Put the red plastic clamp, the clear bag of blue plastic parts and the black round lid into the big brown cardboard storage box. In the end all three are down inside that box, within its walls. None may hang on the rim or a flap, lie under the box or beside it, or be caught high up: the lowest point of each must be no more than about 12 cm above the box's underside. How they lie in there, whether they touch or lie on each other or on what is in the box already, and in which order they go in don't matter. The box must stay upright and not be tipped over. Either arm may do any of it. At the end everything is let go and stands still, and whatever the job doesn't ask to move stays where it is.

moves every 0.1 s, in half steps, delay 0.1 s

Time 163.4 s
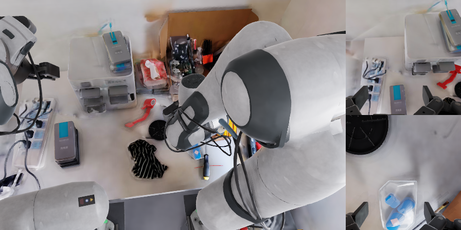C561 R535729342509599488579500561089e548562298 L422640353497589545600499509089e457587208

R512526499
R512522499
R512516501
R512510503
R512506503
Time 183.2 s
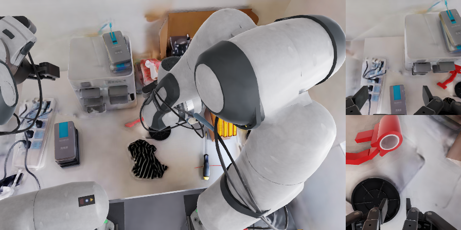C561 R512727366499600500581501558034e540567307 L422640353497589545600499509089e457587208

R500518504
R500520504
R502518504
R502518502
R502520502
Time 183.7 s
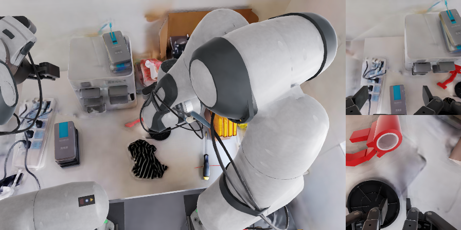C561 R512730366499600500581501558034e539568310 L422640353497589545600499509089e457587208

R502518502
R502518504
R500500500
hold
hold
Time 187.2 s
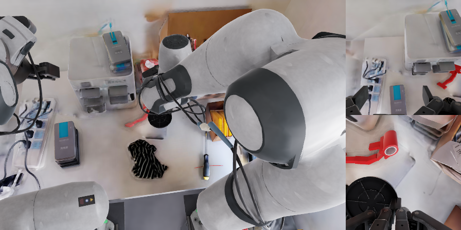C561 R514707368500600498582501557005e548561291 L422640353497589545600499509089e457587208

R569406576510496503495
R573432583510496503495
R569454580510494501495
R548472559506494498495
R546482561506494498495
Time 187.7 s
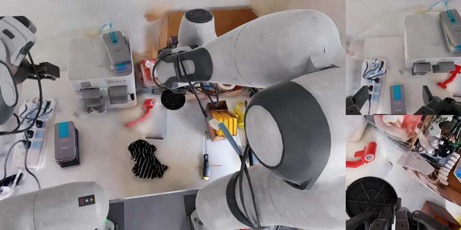C561 R526694380498600503582500558005e554560284 L422640353497589545600499509089e457587208

R548488569506494498495
R557492580506494498495
R548494571506496498495
R549494575508496499495
R551494579508494499495
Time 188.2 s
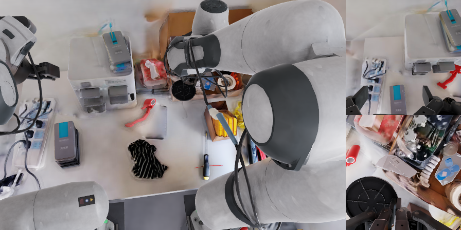C561 R536693389498600504581499558005e554560289 L422640353497589545600499509089e457587208

R559494590510494501495
R545494577510496501495
R547498579510496501495
R547502583510496501495
R552502591512496503495
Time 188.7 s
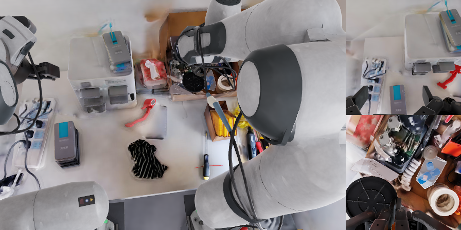C561 R546693399499600507580497560005e554562296 L422640353497589545600499509089e457587208

R541502577510496503495
R543516577510496501495
R543528579510496501495
R547538583510496501495
R538532570510496501495
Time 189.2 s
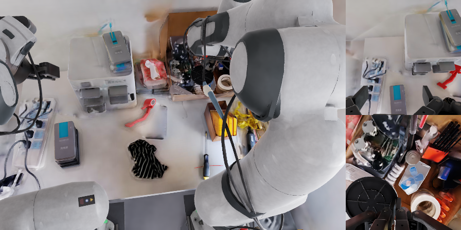C561 R555696409498599510580496561005e553564305 L422640353497589545600499509089e457587208

R532546564508496499495
R524558558508498499495
R523566556506498498495
R517556549506498500495
R511552543506498500495
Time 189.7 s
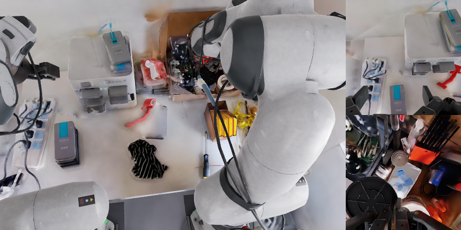C561 R561707416498599511579495561005e553569316 L422640353497589545600499509089e457587208

R504542538508498500495
R500536534508498500495
R498528530508496499495
R498522530506496498495
R498516528506498500495
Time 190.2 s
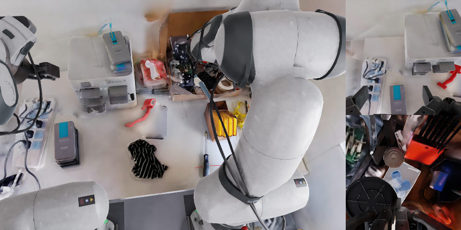C561 R563717418498599510579495561005e552574324 L422640353497589545600499509089e457587208

R498508528508498500495
R498506528508498500495
R498506526508498500495
R496508526508498500495
R496508526508498499495
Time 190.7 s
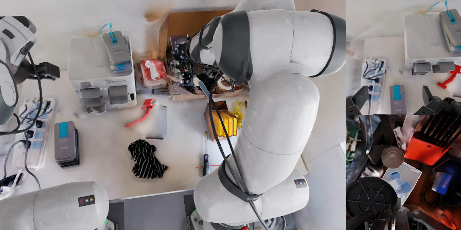C561 R563720418497599510579496561005e552576326 L422640353497589545600499509089e457587208

R498504526508498499495
R499498524508498499495
R497494524506498500495
R497492524506498500495
R497492524506498500495
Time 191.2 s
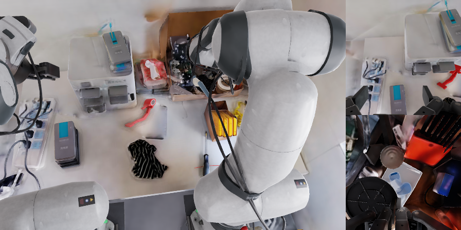C561 R563722418498599511579495561005e552576327 L422640353497589545600499509089e457587208

R497492522506498500495
R497492520506498500495
R499496514
R500498506
hold
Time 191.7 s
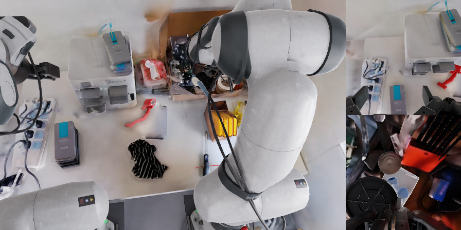C561 R563721421497599513579494561005e552577328 L422640353497589545600499509089e457587208

hold
hold
hold
R500498498500500500519
R500498498500500500519
R500496498500500500518
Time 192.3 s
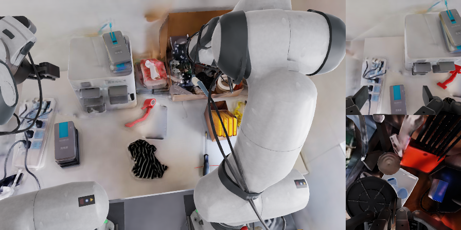C561 R563721421497599513579494561012e552577328 L422640353497589545600499509089e457587208

R500496498500500500507
R498474496
R495450492
R468418470
R441394444
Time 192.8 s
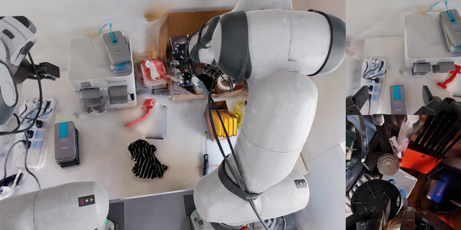C561 R562719422497599514579493562025e552576326 L422640353497589545600499509089e457587208

R423406423502496502500
R414426408506490506500
R418450401509486509500
R441470416508490506500
R441480422510490507500
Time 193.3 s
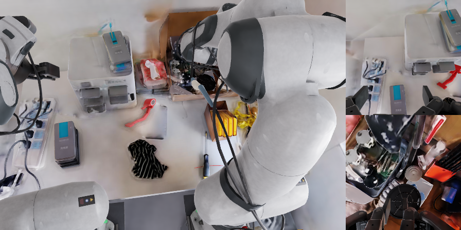C561 R549706415493598518575493566025e551568313 L422640353497589545600499509089e457587208

R436486426510490507500
R425488423510490507500
R436488432508492506500
R434486432508490506500
R434484432510490507500
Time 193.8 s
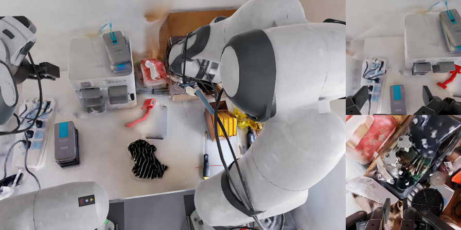C561 R537705405487597523571493570025e550565305 L422640353497589545600499509089e457587208

R426484427510490507500
R440486436508490506500
R438486434508490506500
R436484434508490506500
R428484429510490507500
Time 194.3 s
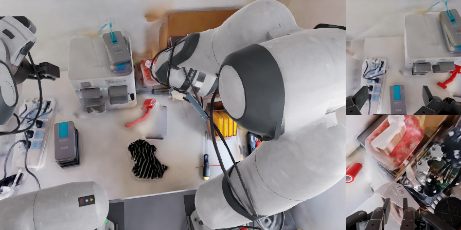C561 R524705396482595527568493573025e548563299 L422640353497589545600499509089e457587208

R440486440508490506500
R442486440508490506500
R447486445508490506500
R449486447508492506500
R455486451508492504500
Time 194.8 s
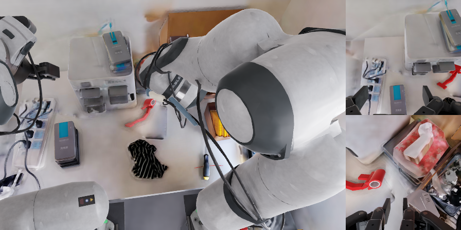C561 R512704387476592530564492577025e545562295 L422640353497589545600499509089e457587208

R461486457506492504500
R474486468504494502500
R480486473504496502500
R484488475
R484488475504496502500
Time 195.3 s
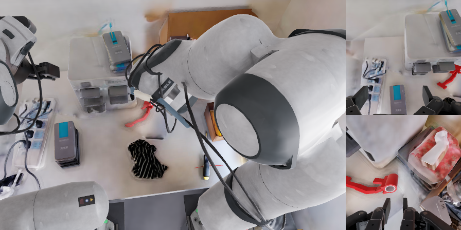C561 R505704382473591531562492578025e544562293 L422640353497589545600499509089e457587208

R484488475504496502500
R483488477504496502500
R481486477504496502500
R483486481
R487486485
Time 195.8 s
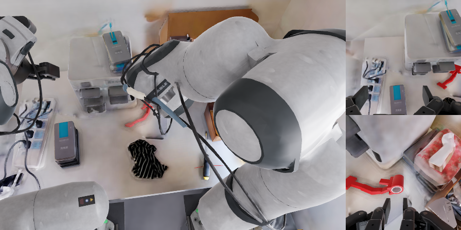C561 R503704380472591531560491579025e543562292 L422640353497589545600499509089e457587208

R493486490
R497486492
R497486492
R497486492
R499488490
R501492490
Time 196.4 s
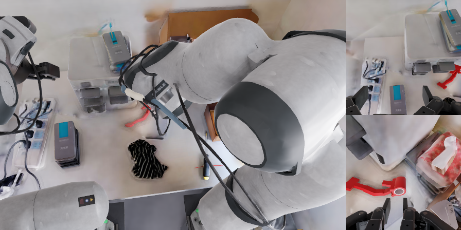C561 R501703379471590532560491580025e544562291 L422640353497589545600499509089e457587208

R502496494
R504498498
hold
hold
hold
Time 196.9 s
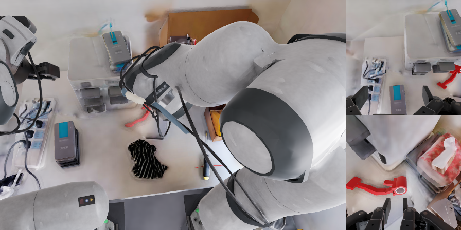C561 R502702378471590533560490580025e545561289 L422640353497589545600499509089e457587208

R498504500
R498504500
R498504500
hold
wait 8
R498498504
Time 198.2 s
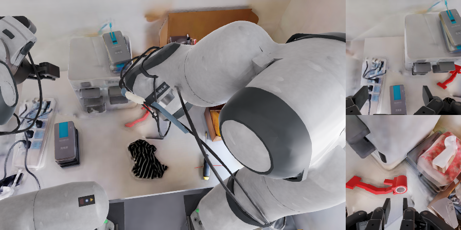C561 R502703378471590532560491580025e544561290 L422640353497589545600499509089e457587208

R498498504
R489526513500500502538
R481548521500500502538
R476566529500498500535
R480566533500496498525
R484564533500498496516
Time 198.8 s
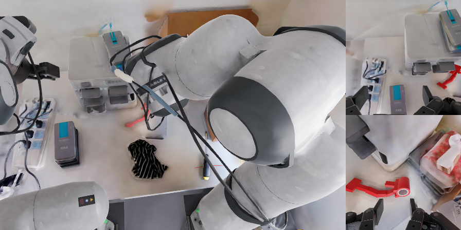C561 R500707378470590532560492579052e541563295 L422640353497589545600499509089e457587208

R486554531500498496506
R486544525
R487536521
R489530517
R491524513
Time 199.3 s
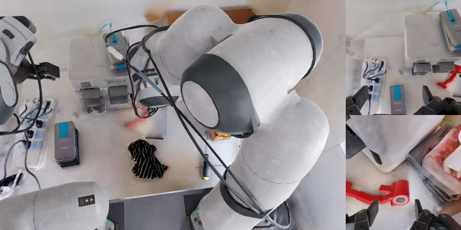C561 R497716382470590531560492580063e534567306 L422640353497589545600499509089e457587208

R493522512
R493520510
R493520510
R496516508
R498512506
